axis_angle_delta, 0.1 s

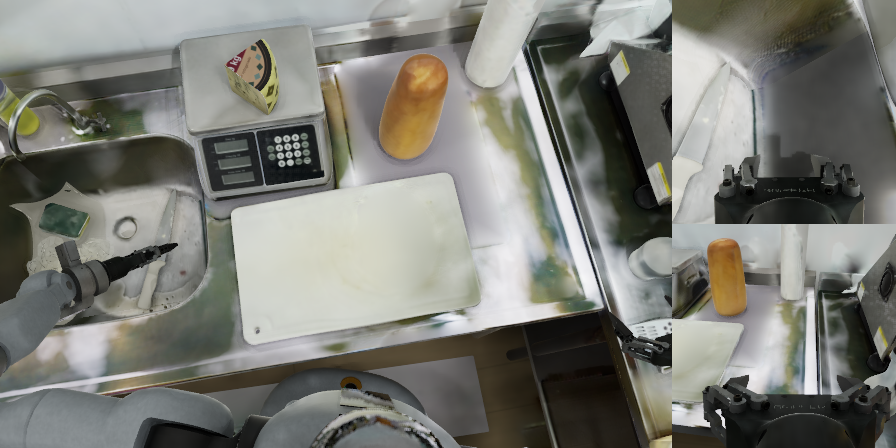R 309 -450 477, 76 32 -57, 40 -92 0, 102. L 372 490 148, 58 -49 -65, 15 -72 68, 62. Camera 87 41 1405, 30 4 -95, 13 -99 0

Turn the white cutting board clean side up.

left position: 0.5 -4.9 3.2; rotation: -0.93 -0.13 0.33 15.2; gripper: 6.3
